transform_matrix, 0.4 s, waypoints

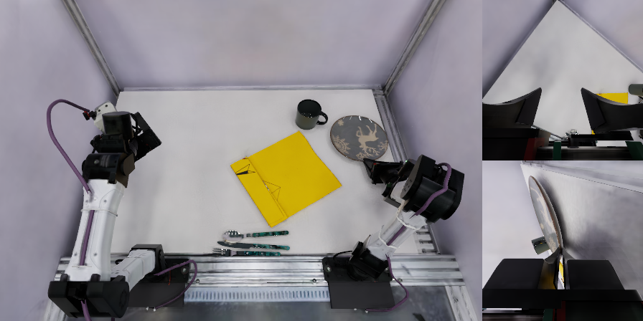R 375 -419 20, 87 1 -49, -49 0 -87, 5. L 291 336 265, 74 28 -61, 49 -84 21, 89. Camera -169 26 956, 51 2 -86, 0 -100 -2
right matrix: 0.007 -0.491 0.871 0.375 -1.000 -0.001 0.008 -0.419 -0.003 -0.871 -0.491 0.020; gripper: 0.005
left matrix: 0.454 0.494 0.741 0.291 0.458 -0.843 0.281 0.336 0.764 0.211 -0.609 0.265; gripper: 0.089

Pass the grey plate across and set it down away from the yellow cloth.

right matrix: 0.042 -0.431 0.901 0.338 -0.999 -0.041 0.027 -0.406 0.025 -0.901 -0.433 0.088; gripper: 0.000
left matrix: 0.487 0.455 0.745 0.291 0.532 -0.832 0.160 0.304 0.693 0.318 -0.647 0.252
